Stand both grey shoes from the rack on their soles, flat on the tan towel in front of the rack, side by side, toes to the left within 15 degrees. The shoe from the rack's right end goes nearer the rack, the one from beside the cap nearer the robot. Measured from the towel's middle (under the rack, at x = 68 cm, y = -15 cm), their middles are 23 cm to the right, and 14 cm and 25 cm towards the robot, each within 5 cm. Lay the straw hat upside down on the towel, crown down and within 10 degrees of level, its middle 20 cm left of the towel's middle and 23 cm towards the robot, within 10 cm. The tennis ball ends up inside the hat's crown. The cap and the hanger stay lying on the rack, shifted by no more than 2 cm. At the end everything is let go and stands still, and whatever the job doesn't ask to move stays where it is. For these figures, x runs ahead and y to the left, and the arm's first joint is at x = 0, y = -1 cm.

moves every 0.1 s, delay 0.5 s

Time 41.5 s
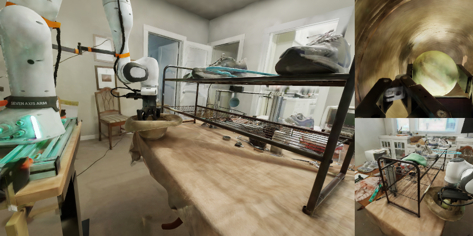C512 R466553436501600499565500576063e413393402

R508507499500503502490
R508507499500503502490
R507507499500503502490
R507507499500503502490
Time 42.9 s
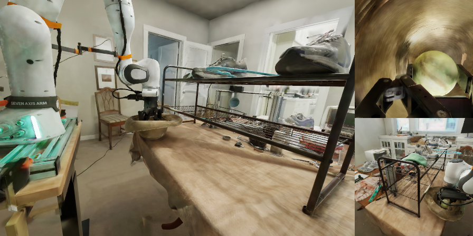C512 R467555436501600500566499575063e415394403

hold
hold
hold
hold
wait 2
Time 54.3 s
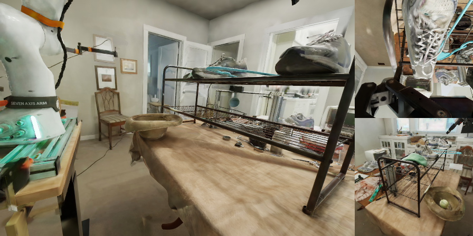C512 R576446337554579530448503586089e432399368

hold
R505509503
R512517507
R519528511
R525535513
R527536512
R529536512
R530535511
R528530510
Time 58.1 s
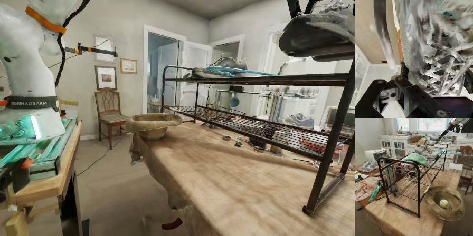C512 R588454343557577527450506586072e440407368

R481499504
R483496503
R483494502
R484494502
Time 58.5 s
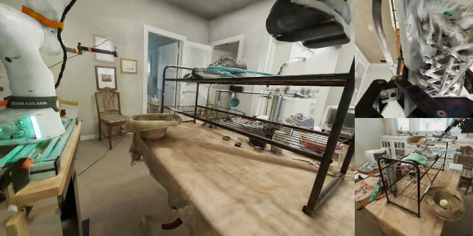C512 R581450344556578529450504586072e433400369

R484494502
R484494502
R484494502
R484494502
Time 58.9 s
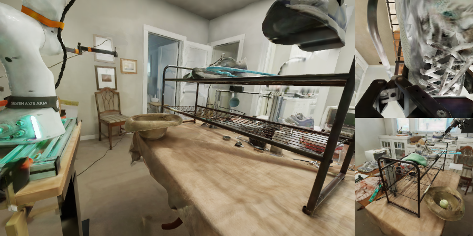C512 R580451344555578529450503586072e432400369

R485494503
R488496503
R492499502
R495502501
R497503500
R498503500
R499502500
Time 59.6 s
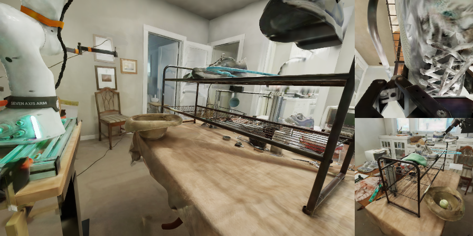C512 R578449344555579529449504586072e431398370

hold
hold
hold
R487499498499503502490
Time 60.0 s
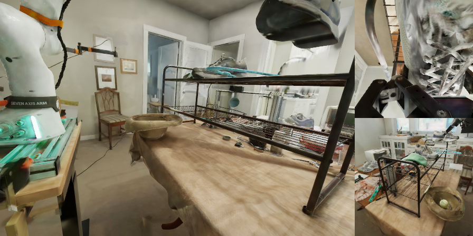C512 R577449345554579529449503586072e429397370

R476497497499507504490
R463495496499511506490
R455493495499514506490
R452493496499515505490
R449497493498516505490
R449500491498517504490
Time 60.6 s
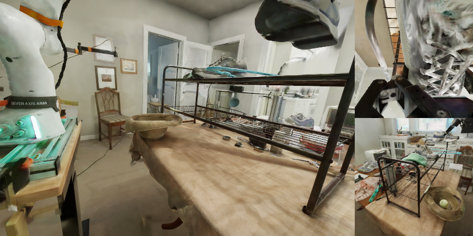C512 R574449344553580527451503587072e427395370

R450502490498517504490
R451504487498516503490
R453505485498516502490
R454506482497516501490
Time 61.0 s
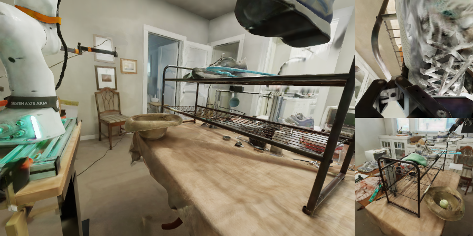C512 R562448340550585517464503593072e417389371

R468502488498512499490
R470503487498512498490
R471504484497513498490
R467506478496515499490
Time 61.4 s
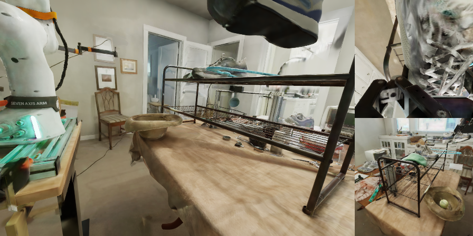C512 R548450335547588505480505598072e404384369

R476503482497511499490
R474503481497512498490
R473505480496514498490
R468508477495516498490
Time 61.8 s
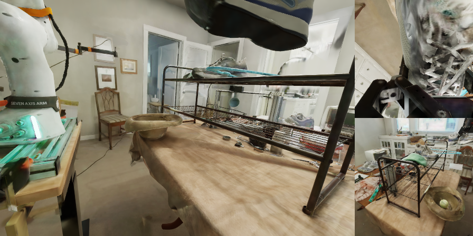C512 R537454330545589496492508599072e394381365

R466513479495517498490
R465517480495518497490
R467517483495518497490
R469521487496518496490
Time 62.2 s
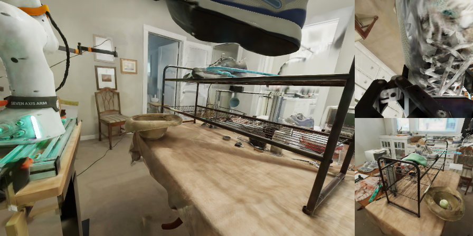C512 R528458324542590487505512599072e387381363

R470523490496518496490
R472524492497518495490
R475527495497518495490
R477529498497518494490
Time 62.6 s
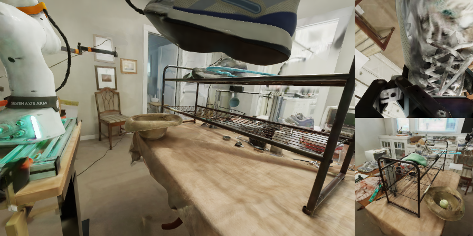C512 R519464319539589477519517597072e382380363

R479531500497518494490
R486520498498513495490
R489521499499513495490
R490523500498514495490
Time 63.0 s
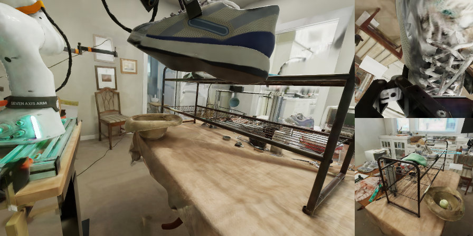C512 R508476318535587466538520590072e378380364

R490530502498515494490
R494524499498512496490
R496527500499512495490
R498529500499513495490
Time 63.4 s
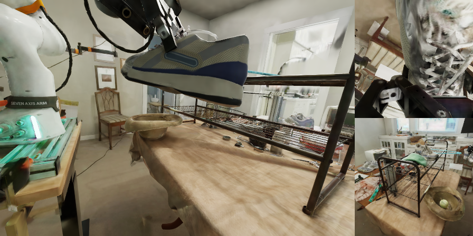C512 R502485321533586460549520585072e378380366

R498535502499515494490
R501527500499511496490
R507529501500511495490
R512531502500511494490
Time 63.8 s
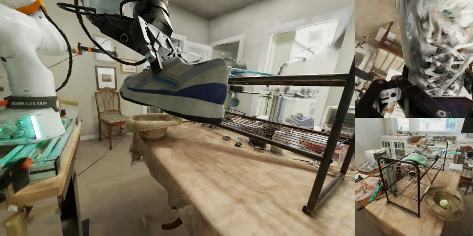C512 R497494325531584455560519578072e380380368

R515536504500512494490
R516528501500509495490
R524529501501507495490
R533528502501506494490
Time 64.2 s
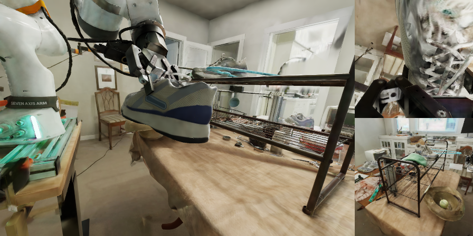C512 R494505329529582451569517570072e386380368

R539532505501506493490
R535525503501505495490
R540526504502503495490
R546525505502502495490
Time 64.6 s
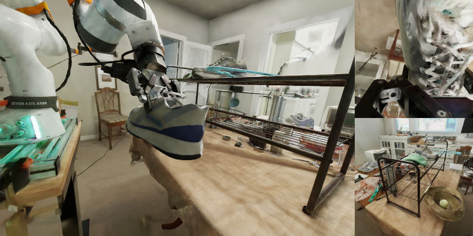C512 R494515333529582450576513564072e395381368

R551526506502501494490
R543521503502501495490
R546522504502501495490
R548523504503500494490
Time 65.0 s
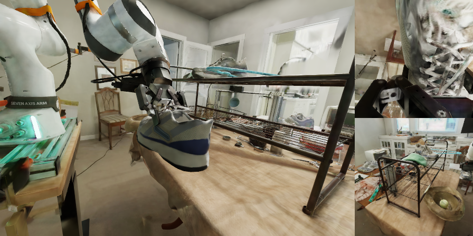C512 R499523337531581450579508561072e405384368

R553525506503499494490
R544521503502500495490
R546523504503500495490
R548524506503500495490
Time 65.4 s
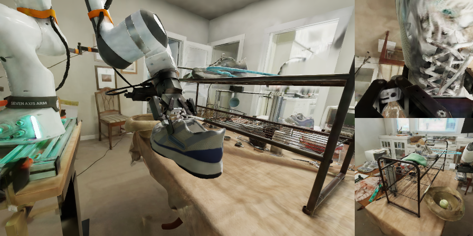C512 R507528340534581452579504562072e414388368

R549524506503499495490
R548525507502500495490
R544525506502500496490
R538522505502501497490
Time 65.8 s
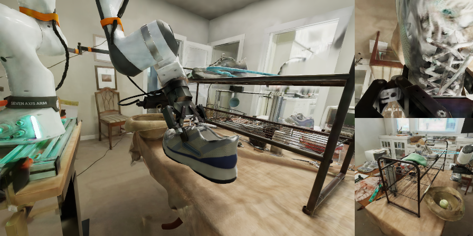C512 R518534344538580454578499563072e424393368

R533520504
R529517502
R525515500
R522514499
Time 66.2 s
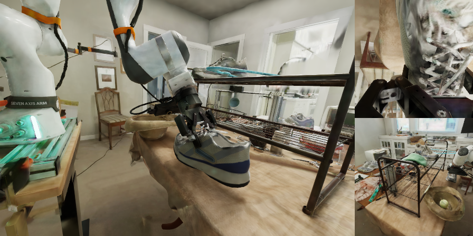C512 R528539347542580457577494564072e431399368

R519513498
R516513498
R514514497
R513515497
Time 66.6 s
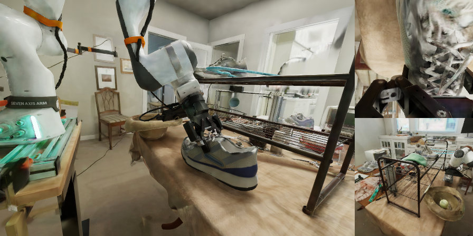C512 R534543350543580458576493565072e436403369

R512513496
R511511496
R511508495
R510506495
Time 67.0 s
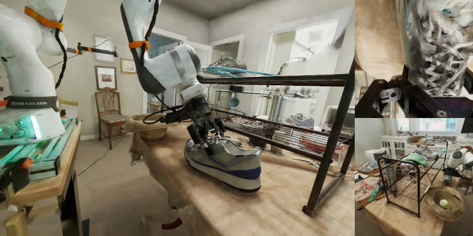C512 R536544351544580458576493565072e438405369

R509506495
R509506495
R509506495
R509506495
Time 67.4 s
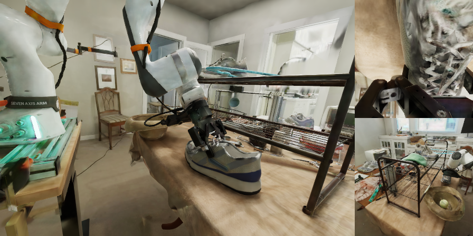C512 R537547351543580458576493565072e439407369

R508506494
R508506495
R508506495
R508506494
R508506494
R508506494
R508506494500502500517
R508506494500502499517
R507506495500502500517
R506506495500502500510
R503507495
R502508495
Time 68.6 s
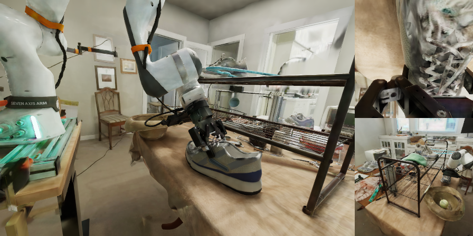C512 R537547351544580458576493565072e440407369

R501509495
R501509495
R501509495
R501509495
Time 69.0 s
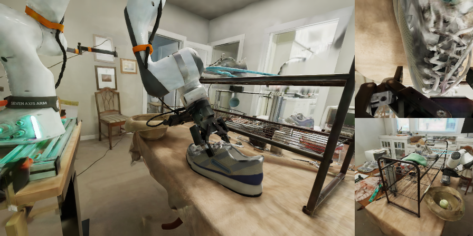C512 R539546351544579458576492565089e440407369

R501509495
R501508495
R501507495
R501504496
R501501498
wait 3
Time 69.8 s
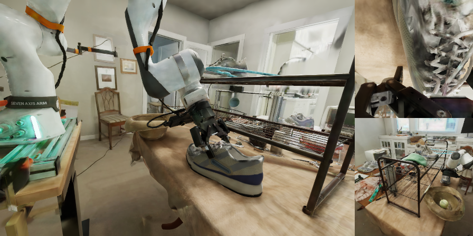C512 R539547351544580458576492564089e441408369

hold
hold
hold
hold
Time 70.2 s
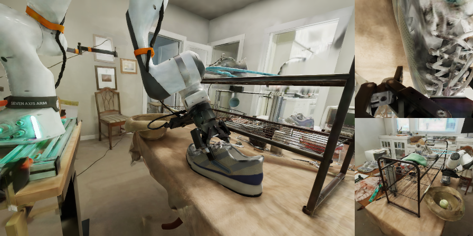C512 R539548350543580458577492563089e442409369

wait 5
R492490503
R486482508
R475469513
R466458516
R459444520499499500500
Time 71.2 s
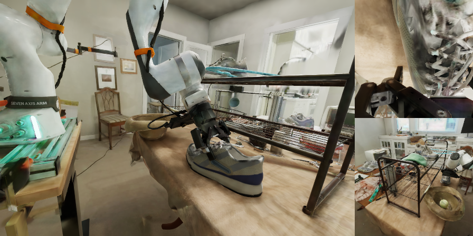C512 R539548350543580457577493564089e441409369

R455435522499497500500
R458427524498493501500
R462422524497489502500
R466420523497486502500
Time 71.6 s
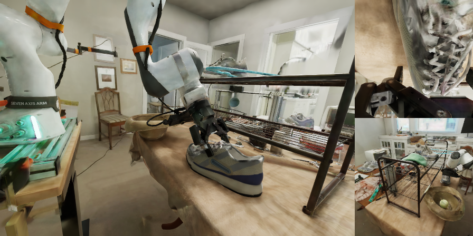C512 R537545352543580458577492564089e438406369

R469420523497485502500
R473422526498483502500
R477423530498482502500
R484426536499480501500
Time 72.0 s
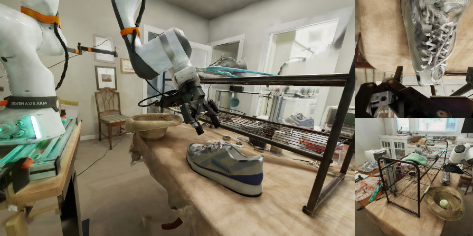C512 R529526359545580460573493568089e422393371

R489428540499479500500
R496431544500478500500
R501434547500478499500
R507438549500477499500
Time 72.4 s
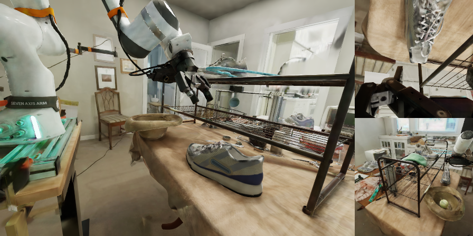C512 R524506365547580464563498578089e405384372

R512442549499478499500
R516444550499478499500
R520446552499478499500
R523448555499477499500
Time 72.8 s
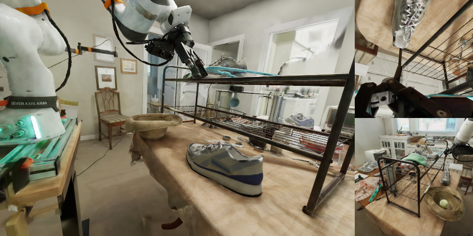C512 R523483378553581476542499591089e388380373

R524450556500477499500
R524453557500478498500
R526457557500478498500
R523470543499484499500
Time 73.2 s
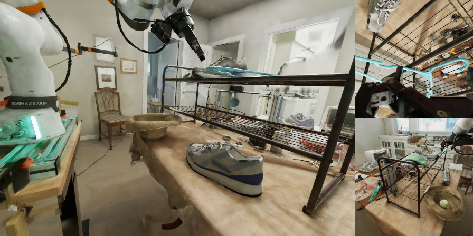C512 R526467394558580489520500598089e382380373

R520481528499489499500
R517490516500494500500
R514493510500496500500
R512493509
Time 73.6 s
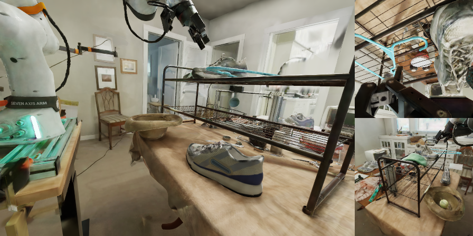C512 R530453412561579503495499600089e383380373

R511492509500498499500
R510493508
R509494506
R508496504
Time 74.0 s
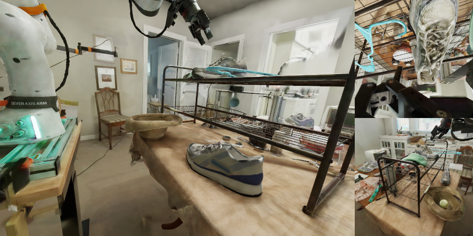C512 R533449419560579509485500599089e385380373

R508496502
R508497502
R508497502
R508497502
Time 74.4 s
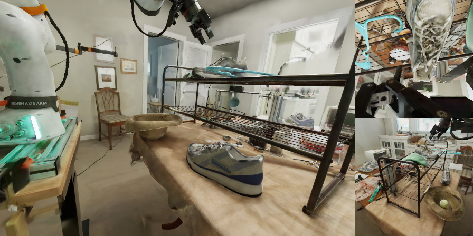C512 R533448421561579510483501599089e386380374

R508497502
R508497502
R507497501
R505498501
R502499501
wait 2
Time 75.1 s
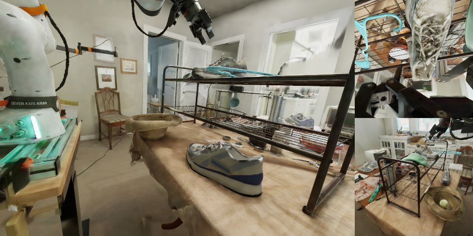C512 R534447422561579510483501598089e387380374

hold
hold
R506508500
R513517502
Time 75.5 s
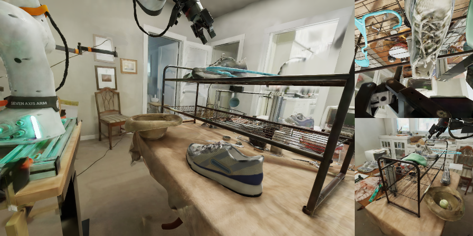C512 R535447422561579510483501599089e388380374

R522528504
R529535506
R532536507
R535537508
R536536508
R534532507
R531528506
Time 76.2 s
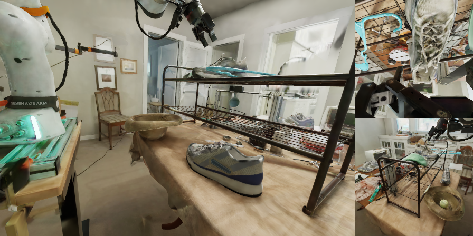C512 R538453422559580509483501599089e393381376

R528524505502501498500
R523518503502501498500
R520514502502501498500
R514507501502500498500
